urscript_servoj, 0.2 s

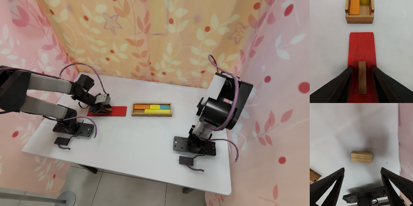R joints -22 75 41 -57 0 3, 172 -379 63, -1 0 -100, -42 -91 1, 80. L joints -11 67 15 -23 37 66, 146 179 22, 9 -64 -77, -99 -15 1, 42. Camera -277 -162 707, 60 9 -80, 15 -99 0
servoj([-0.3787, 1.3064, 0.7129, -0.9895, 0.0058, 0.0558]) # right
rq_move(29) # right
servoj([-0.1840, 1.1694, 0.2539, -0.3939, 0.6530, 1.1464]) # left
rq_move(136) # left

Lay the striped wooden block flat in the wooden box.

servoj([-0.3857, 1.3447, 0.7091, -0.9401, 0.0009, 0.1126]) # right
rq_move(21) # right
rq_move(134) # left
